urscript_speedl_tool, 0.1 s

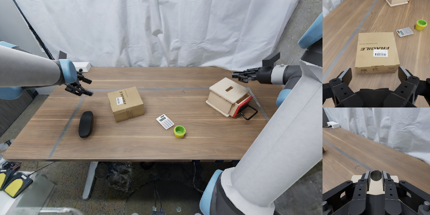R 363 423 620, -57 45 69, 77 0 64, 22. L -323 430 538, 66 71 26, 37 0 -93, 85. Camera 622, -1 72 69, 100 1 0

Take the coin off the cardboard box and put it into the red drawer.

speedl(in_tool([0.000, 0.000, 0.000, 0.00, 0.00, 0.00]), a=5) # right
rq_move(254) # right
speedl(in_tool([0.000, 0.000, 0.000, 0.00, 0.00, 0.00]), a=5) # left
rq_move(0) # left
